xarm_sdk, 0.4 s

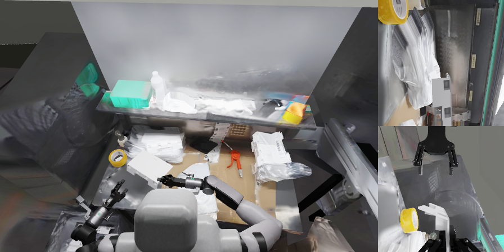R 340 124 566, 16 99 1, 19 -4 98, 4. L 312 306 557, 87 -44 -21, 20 -5 98, 69. Camera -97 -54 1542, 63 2 -78, -1 -100 -3
right.set_servo_cartesian([339.8, 124.4, 565.5, 89.2, -11.0, 171.0])
right.set_gripper_position(48)
left.set_servo_cartesian([312.3, 305.5, 557.0, 101.9, 2.4, 63.7])
left.set_gripper_position(837)

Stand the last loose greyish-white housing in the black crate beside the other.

right.set_servo_cartesian([340.1, 157.5, 576.3, 89.2, -11.0, 169.9])
right.set_gripper_position(0)
left.set_servo_cartesian([314.0, 292.3, 569.9, 100.8, 2.4, 62.1])
left.set_gripper_position(849)
